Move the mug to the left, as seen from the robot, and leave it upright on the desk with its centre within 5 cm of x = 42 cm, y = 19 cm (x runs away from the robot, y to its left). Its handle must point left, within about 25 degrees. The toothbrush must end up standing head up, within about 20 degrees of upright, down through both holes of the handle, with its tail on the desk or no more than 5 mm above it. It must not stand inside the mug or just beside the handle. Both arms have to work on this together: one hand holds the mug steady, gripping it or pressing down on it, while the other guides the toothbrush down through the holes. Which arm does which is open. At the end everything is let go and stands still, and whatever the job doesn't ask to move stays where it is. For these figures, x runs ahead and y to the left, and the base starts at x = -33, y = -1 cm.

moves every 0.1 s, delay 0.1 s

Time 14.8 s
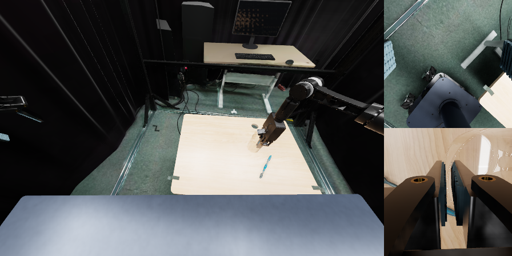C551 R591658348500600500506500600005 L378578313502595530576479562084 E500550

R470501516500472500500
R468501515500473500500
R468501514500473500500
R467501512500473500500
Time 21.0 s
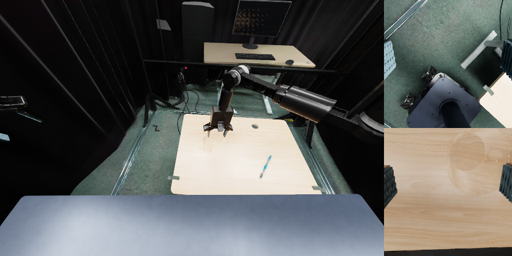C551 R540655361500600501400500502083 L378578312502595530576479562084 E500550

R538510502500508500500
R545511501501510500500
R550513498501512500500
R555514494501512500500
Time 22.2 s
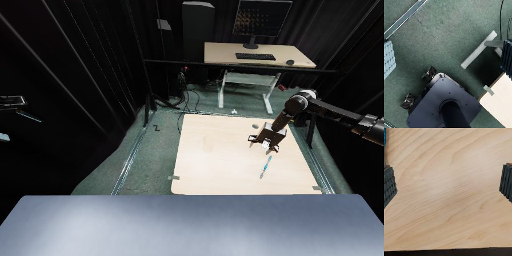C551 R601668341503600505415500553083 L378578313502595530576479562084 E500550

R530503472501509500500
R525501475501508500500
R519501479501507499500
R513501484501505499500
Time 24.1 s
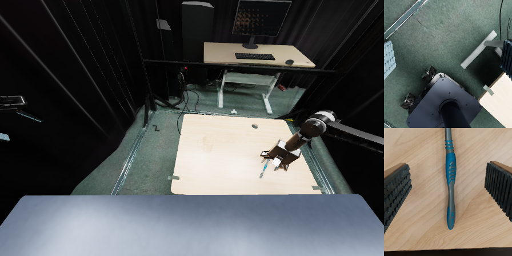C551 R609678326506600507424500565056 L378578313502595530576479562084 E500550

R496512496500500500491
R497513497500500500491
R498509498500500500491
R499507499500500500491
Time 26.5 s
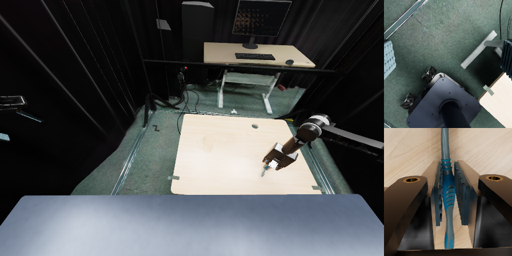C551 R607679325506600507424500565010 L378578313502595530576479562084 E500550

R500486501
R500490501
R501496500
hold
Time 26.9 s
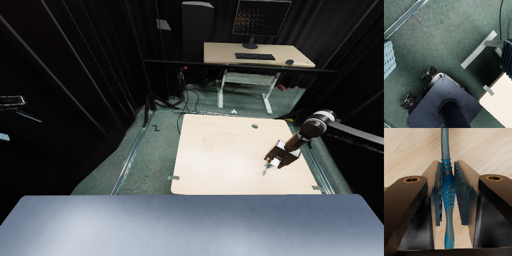C551 R607675325506600507424500565010 L378578313502595530576479562084 E500550

hold
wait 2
R493500503501501502500
R475499510504504507500
R453496517507508513500
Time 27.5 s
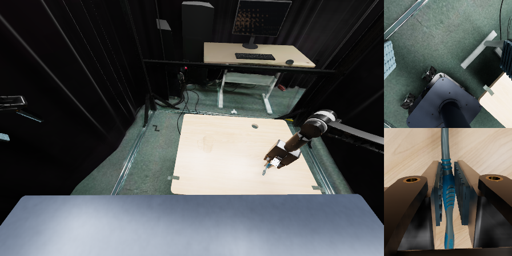C551 R603674327502600510426495567010 L378578313502595530576479562084 E500550

R433491523509511518500
R418484526510514523500
R409474524509516528500
R407463522507517531500
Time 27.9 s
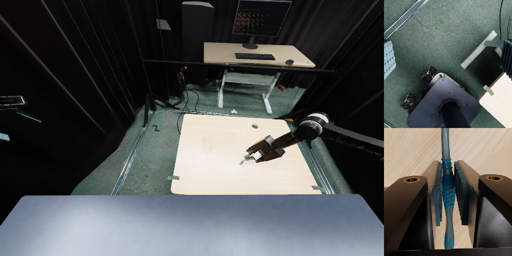C551 R569667338472592527450462578010 L378578313502595530576479562084 E500550

R410454520504517532500
R418449515501516531500
R430448511500514529500
R446453508499511525500
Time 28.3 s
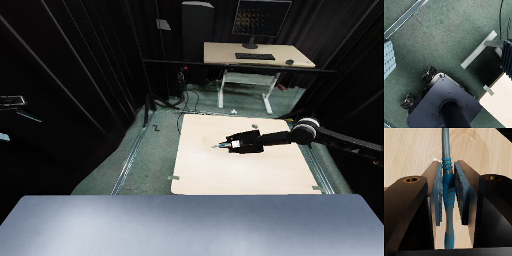C551 R533646345441570541494446584010 L378578313502595530576479562084 E500550

R462463505498508519500
R479477503499505511500
R492492501500501504500
hold
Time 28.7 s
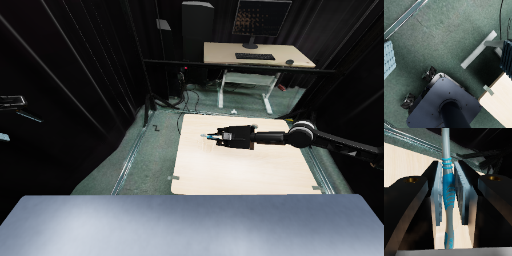C551 R522635346432559545511448585010 L378578313502595530576479562084 E500550

hold
hold
hold
R497499501499501502500
R490497503499503506500
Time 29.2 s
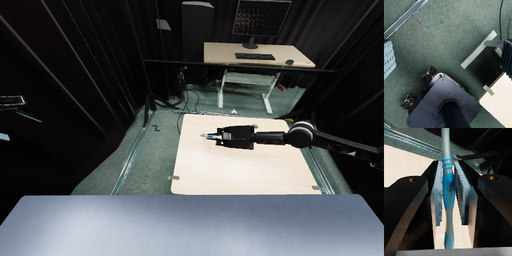C551 R522635347432558545512448585010 L378578313502595530576479562084 E500550

R482495505498505511500
R477494508497507516500
R475493511496510520500
R478492512495512523500
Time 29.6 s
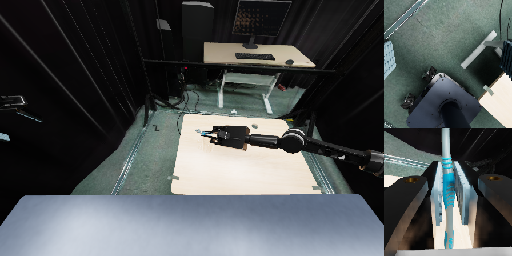C551 R513632351426543551533457584010 L378578313502595530576479562084 E500550

R483492513495513523500
R490495514494514523500
R497498514494515522500
R503500512495514519500
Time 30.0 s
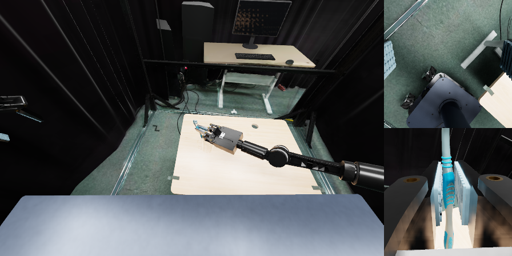C551 R508628358427521565562479576011 L378578313502595530576479562084 E500550

R506502509495513516500
R507503506496510511500
R505503503497505506500
R502502501499502502500
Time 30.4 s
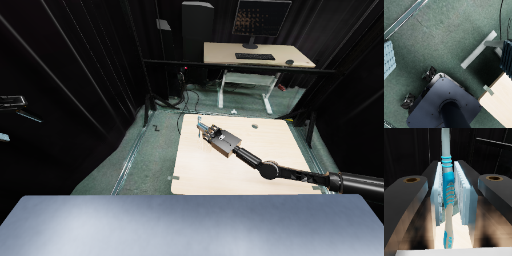C551 R511629360434513574574496567011 L378578313502595530576479562084 E500550

hold
hold
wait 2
L501501503
L504503510500497499500
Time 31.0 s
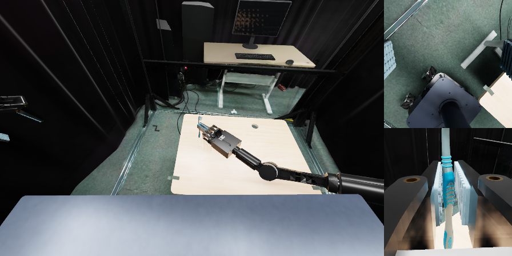C551 R511629361434513574575496566011 L378578313502595530576479562084 E500550

L509505520501494498500
L514509529501493497500
L519513537501492495500
L525518544501490494500
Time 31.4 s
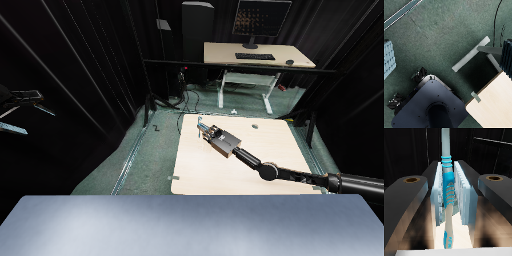C551 R511629361434513574575496566011 L384582325503595532567474570084 E500550

L532525549501488493500
L539532551501488491500
L547539551501488489500
L555546549500487488500
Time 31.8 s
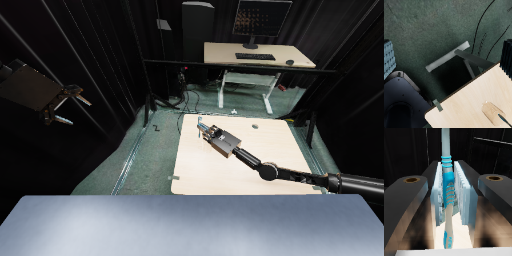C551 R511629361434513574575496566011 L404597350511593535543463583084 E500550

L563553544498487486500
L569559537497487484500
L575562528496487482500
L580563519494487481500
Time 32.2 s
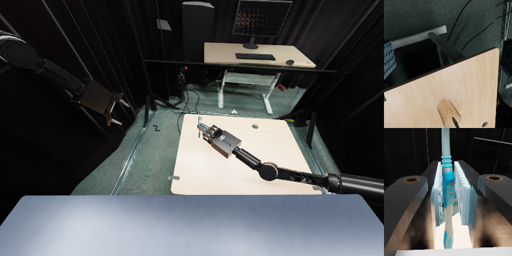C551 R511629361435513575575496566011 L430619365525590536517460590084 E500550

L583563509493487480500
L584560499492488480500
L581555491490488480500
L577547485490488480500
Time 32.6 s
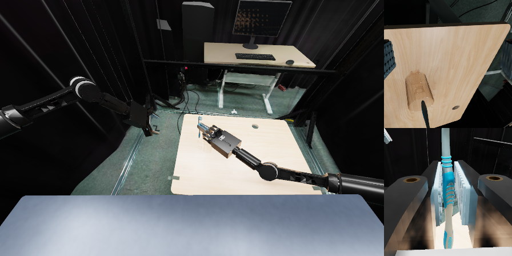C551 R511629361435513575575496566011 L465644366545583532486471595084 E500550

L571540480490489482500
L563533478490490484500
L554526479490492485500
L543519481492493488500
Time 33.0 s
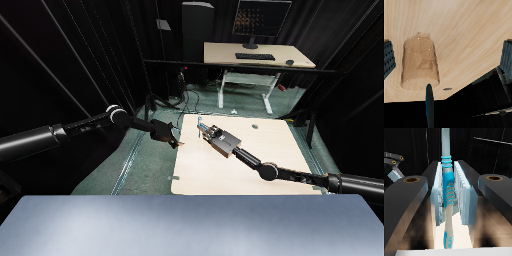C551 R511629361435513575575496566011 L494660357561574529464494593084 E500550

L531513486494494491500
L517507492497498495500
L506502496
hold
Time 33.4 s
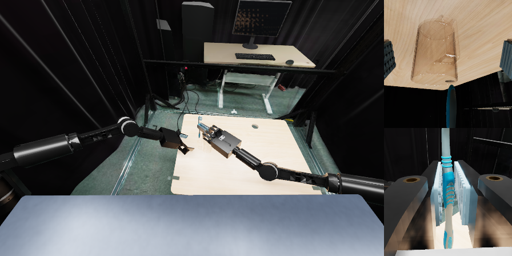C551 R511629361435513575575496566011 L501663354565571528461500592084 E500550

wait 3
R500501500 L504504503501506496495
R501503500 L507508505501511491495
R501504500 L507509506499510490490
R501504500 L507508505499509491494
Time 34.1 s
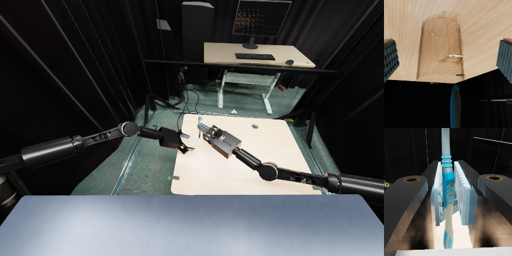C551 R512630361435513575575496566011 L503665356575564520474500597077 E500550

R501503500 L505505503499506493500
R501503500 L505505503500506494495
R501503499 L506505503501508493495
R501503499 L506505503500507493500
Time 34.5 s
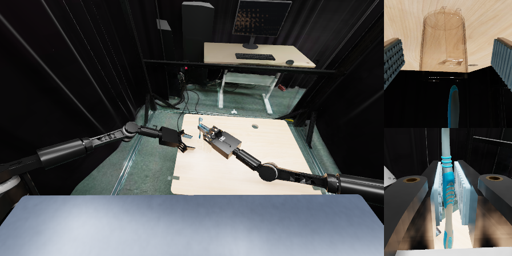C551 R512632360435513575575496566011 L505668358583554510487501599069 E500550

R501502500 L504503501499504496500
R500502500 L504502501499504497495
R500502500 L504503502501505496495
R501502500 L505503502501505495500
